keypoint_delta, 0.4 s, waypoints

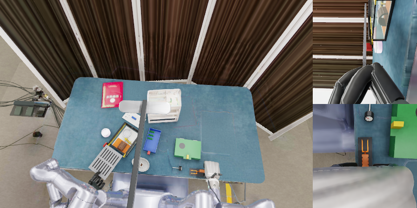R 298 1214 169, -30 95 3, 10 0 100, 30, tips -14 97 114, -32 118 142, -31 74 86, -43 74 67, -58 71 57. L -327 1243 167, 10 0 100, 0 100 0, 3, tips 15 99 106, 42 102 135, 34 77 77, 47 83 63, 62 81 51. Camera 1320, 1 89 45, 100 -1 0

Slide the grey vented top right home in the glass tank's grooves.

R500500500499500496500500505t500500500i500499500 L509518508500496500500505500i500500500
